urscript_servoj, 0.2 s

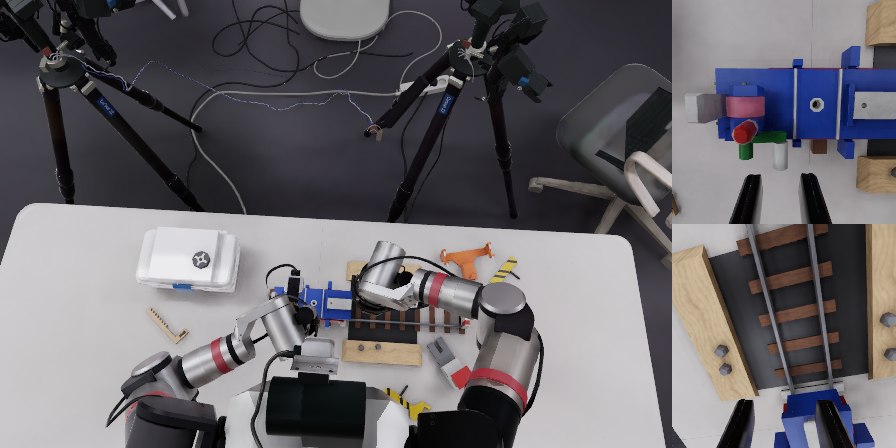R joints -73 -42 79 -88 118 -66 -98, 349 -104 111, 4 1 -100, -97 24 -4, 41. L joints -33 27 -46 -115 13 94 30, 275 87 129, 25 0 -97, -2 -100 0, 24. Camera 46 -34 1358, 37 2 -93, 5 -100 -1
servoj([-1.2718, -0.7385, 1.3727, -1.5350, 2.0560, -1.1588, -1.7047]) # right
rq_move(134) # right
servoj([-0.5744, 0.4726, -0.8012, -2.0065, 0.2312, 1.6358, 0.5323]) # left
rq_move(185) # left

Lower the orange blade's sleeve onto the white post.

servoj([-1.1903, -0.9071, 1.3241, -1.6039, 2.0829, -1.0869, -1.5553]) # right
rq_move(148) # right
servoj([-0.5840, 0.4849, -0.8154, -2.0059, 0.2421, 1.6280, 0.5116]) # left
rq_move(188) # left
